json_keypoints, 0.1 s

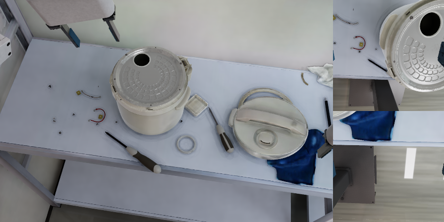R 417 -412 211, 3 2 -100, 3 -100 -2, 94. L 593 199 293, 9 -19 -98, 16 -97 21, 94. Camera 65 -57 983, 46 7 -88, 16 -99 0
{"right": {"points": [413.9, -414.5, 331.3, 415.8, -354.8, 212.7, 418.8, -468.7, 210.1]}, "left": {"points": [582.4, 222.6, 410.0, 602.5, 144.2, 304.7, 584.3, 254.3, 281.0]}}

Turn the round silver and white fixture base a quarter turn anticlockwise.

{"right": {"points": [414.7, -413.0, 333.2, 416.7, -353.3, 214.5, 419.8, -467.2, 212.0]}, "left": {"points": [585.5, 211.0, 418.9, 606.4, 131.1, 314.8, 592.9, 241.5, 289.8]}}
